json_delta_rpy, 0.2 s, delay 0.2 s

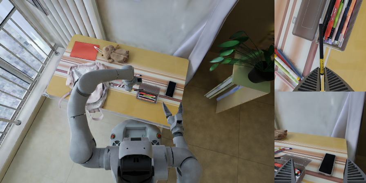R 335 -265 198, 93 -1 -38, 0 -100 1, 119. L 487 46 74, 0 -1 -100, -100 -5 0, 9. Camera 52 2 1277, 33 -1 -94, -1 -100 1

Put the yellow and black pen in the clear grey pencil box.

{"left": {"position": {"x": -11.8, "y": -23.5, "z": -0.6}, "rotation": {"roll": 0.0, "pitch": 0.2, "yaw": -7.2}, "grip": 0.00}}
